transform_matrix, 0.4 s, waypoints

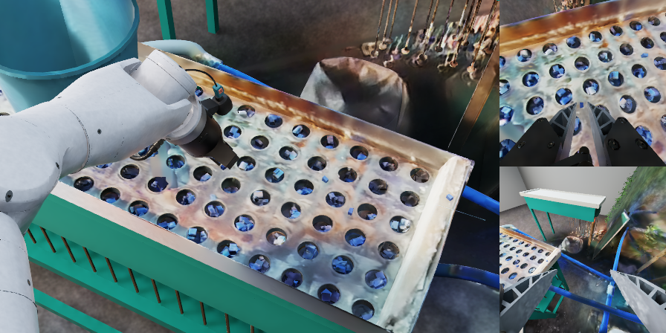R 554 -292 240, 78 22 -59, 29 -96 2, 82. L 600 300 32, 37 -18 -91, -42 -91 1, 17. Camera 3 2 865, 57 23 -79, 36 -93 -2
right matrix: 0.556 0.287 0.781 0.554 0.186 -0.958 0.219 -0.292 0.810 0.023 -0.585 0.240; gripper: 0.082
left matrix: 0.829 -0.417 0.374 0.600 -0.377 -0.909 -0.178 0.300 0.414 0.007 -0.910 0.032; gripper: 0.017

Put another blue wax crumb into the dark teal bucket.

left matrix: 0.829 -0.418 0.370 0.603 -0.379 -0.908 -0.177 0.300 0.411 0.007 -0.912 0.014; gripper: 0.015
